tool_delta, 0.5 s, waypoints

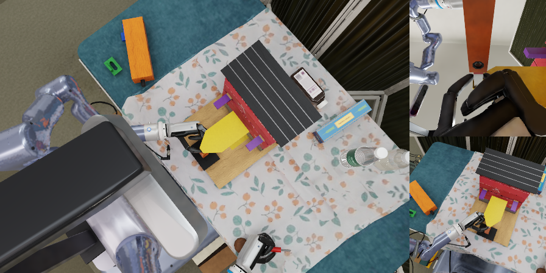R 229 1051 -212, 79 60 -14, 9 11 99, 15, tips -36 76 127, -36 115 133, -33 84 80, -50 84 71, -68 90 65. L -3 966 108, 54 -44 -72, 80 1 60, 13, tips 45 73 127, 49 111 133, 39 83 80, 54 85 69, 70 91 59. Camera 1108, 0 99 16, 100 0 0

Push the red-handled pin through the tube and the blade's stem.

R511537467487471472485i500500500 L513501493500501501487t500500500i500499500
